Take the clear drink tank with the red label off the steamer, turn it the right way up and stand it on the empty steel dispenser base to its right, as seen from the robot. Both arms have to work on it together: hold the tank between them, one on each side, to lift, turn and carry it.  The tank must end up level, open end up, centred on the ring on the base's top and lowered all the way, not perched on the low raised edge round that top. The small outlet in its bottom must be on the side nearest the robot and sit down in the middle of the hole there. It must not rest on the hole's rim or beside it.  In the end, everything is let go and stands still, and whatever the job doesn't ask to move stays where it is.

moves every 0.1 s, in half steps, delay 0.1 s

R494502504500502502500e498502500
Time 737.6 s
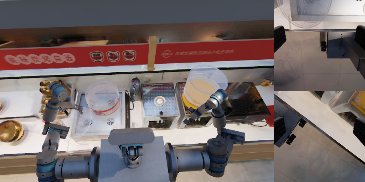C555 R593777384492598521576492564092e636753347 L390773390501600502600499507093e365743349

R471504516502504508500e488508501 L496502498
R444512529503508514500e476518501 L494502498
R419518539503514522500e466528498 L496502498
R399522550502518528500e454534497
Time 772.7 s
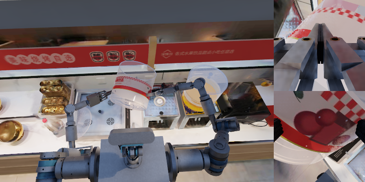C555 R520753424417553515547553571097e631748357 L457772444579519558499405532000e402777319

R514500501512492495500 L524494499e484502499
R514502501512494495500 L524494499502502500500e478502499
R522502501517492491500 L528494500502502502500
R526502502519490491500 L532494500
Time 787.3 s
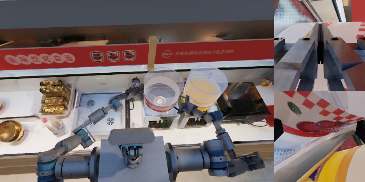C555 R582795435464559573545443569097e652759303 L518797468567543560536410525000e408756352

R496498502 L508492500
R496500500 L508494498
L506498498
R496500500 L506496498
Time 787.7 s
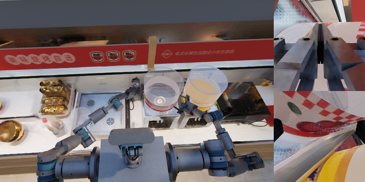C555 R582795436464559572545443569097e652759304 L518797468567543560536410525000e408755353

R496500500 L508494496
R496498500 L508494496
R496498500 L506494498
R496500498 L506494498
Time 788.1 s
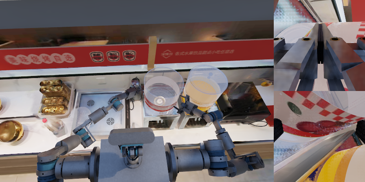C555 R582795436464558573545443569097e652759303 L518797469567543560536410525000e408755353

R496500498 L508494496
R496498500 L508494496
R496498500 L506494496
R500500496 L500494500
R502498494 L496494506
R504498494 L494496506
R506498494 L490496507
R510498493 L483498511
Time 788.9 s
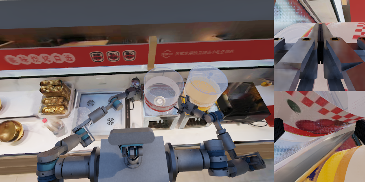C555 R582795435463558572543442569095e653758302 L518795469568542560535409524000e407754354

R515500491 L477498513
R512500493 L481498511
R507494486498496500500 L484494503
R503488478500492500500 L484486495
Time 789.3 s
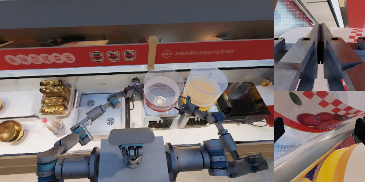C555 R583794433462558572543442569094e655755300 L515794471569541560534409524000e404752355

R503488476500492500500 L482486493
R501492480500494500500 L486488495
R503490480500492500500 L484488495e493512490
R503488478500492500500 L482486495e491512487
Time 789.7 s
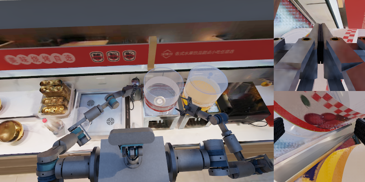C555 R584792428457558569538442572094e659751297 L512790470569541560534409523000e400753354

R503488478500492500500 L484488493
R501490478500492500500 L486488495
R503490480498494500500 L486488495
R503492484500494500500 L486490495
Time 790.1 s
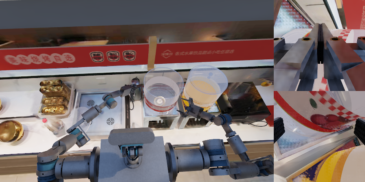C555 R584790424453558567534442574094e662746294 L509787468569541560534409523000e398755353

R501492486500494500500 L488492497
R501496490 L492496498
R502496492 L492496498
R503494488500496500500 L492494498
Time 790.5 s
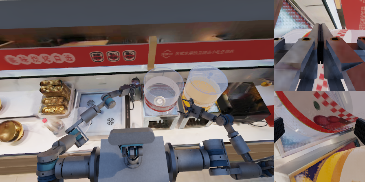C555 R585788421451558565532442575094e664743293 L507786468569541560535409523000e396755352

R501494488 L492494498
R500494492500496500500 L492494498
R502496492 L492494498
R500496492 L494496498
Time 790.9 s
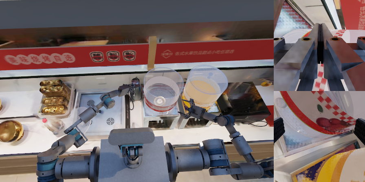C555 R584787419449558564529442576094e665740292 L505784467569541560535409523000e394755352

R500496492500498500500 L494496500
R500496494 L494498500
R500498494500498500500 L496496500
R500498494 L496496498
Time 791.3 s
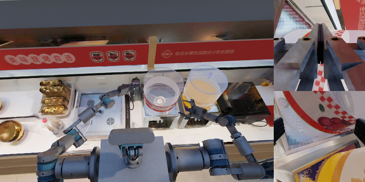C555 R585786417449558563528442577094e666738291 L504784467569541560535409523000e393755352

R500496496500498500500 L496498498
R500498496 L496498500
R502498496500498500500 L496498500
R502498496 L496498498
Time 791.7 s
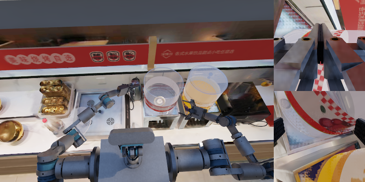C555 R585786416448558562527442577094e667737290 L503783467569541560535409523000e392755352

R500498496 L498498498
R500498496500498500500 L496498500
R500498496 L496496500
R498496496 L496496500
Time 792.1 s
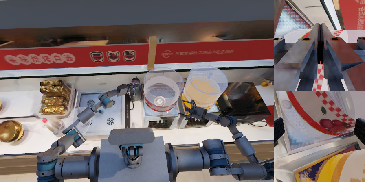C555 R585785415447558562526442577094e667736290 L503782466569541560535409523000e392755352

R500498496500498500500
R502498496 L496498500e504506494
R500498496
hold
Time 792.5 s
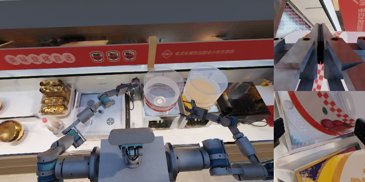C555 R585785414446558561526442578094e668735289 L502782466568542560535409523000e392756351

hold
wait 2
L500500500498500500540
L500500500498500500540
L500500500500500498540
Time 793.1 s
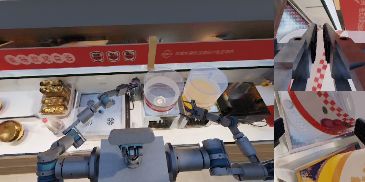C555 R585785414446558561526442578094e668735289 L502782466569542559534409524019e392756351

L500500500500500498540
L500500500500500500540
L500500500500500500538
L500500500500500500522
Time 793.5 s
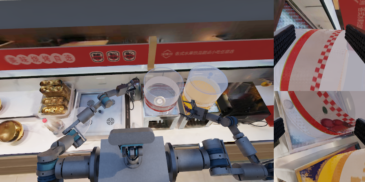C555 R585785414446558561526442578094e668735289 L502781466569541559534409524078e392756351

L500498500500500500510
hold
hold
hold
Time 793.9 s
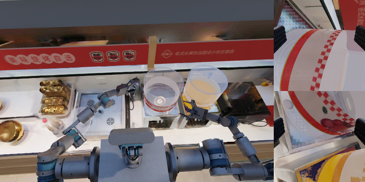C555 R585785414446558561526442578094e668735289 L502781466569541559534409524092e392756351

hold
hold
hold
hold
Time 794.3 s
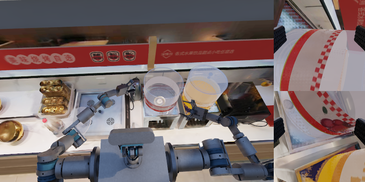C555 R585785414446558561526442578094e668735289 L502781466569541559534409524092e392756351

hold
hold
hold
hold
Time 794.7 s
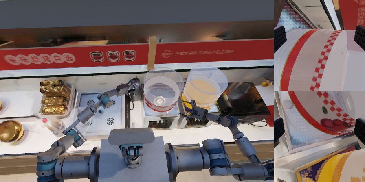C555 R585785414446558561526442578094e668735289 L502781466569541559534409524092e392756351

hold
hold
hold
hold
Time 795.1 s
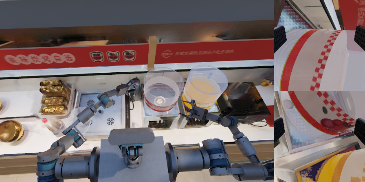C555 R585785414446558561526442578094e668735289 L502781466569541559534409524092e392756351

done
